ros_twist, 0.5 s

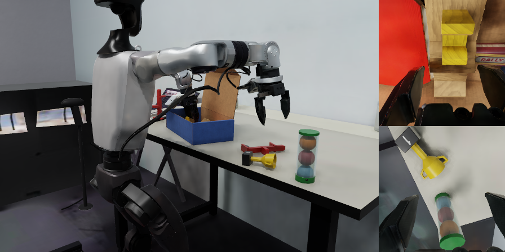R 230 -385 138, 12 -12 -99, 97 -22 14, 73. L 324 65 49, 22 -9 -97, 30 96 -2, 58. Camera -491 -902 317, 62 75 -23, 77 -64 0

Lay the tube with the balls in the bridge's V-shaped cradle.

right_twist: {linear: {x: -0.022, y: -0.069, z: 0.002}, angular: {x: -0.62, y: 0.26, z: 0.19}}
right_gripper: {position: 0.074}
left_twist: {linear: {x: 0.001, y: -0.001, z: 0.001}, angular: {x: 0.00, y: 0.00, z: 0.00}}
left_gripper: {position: 0.059}
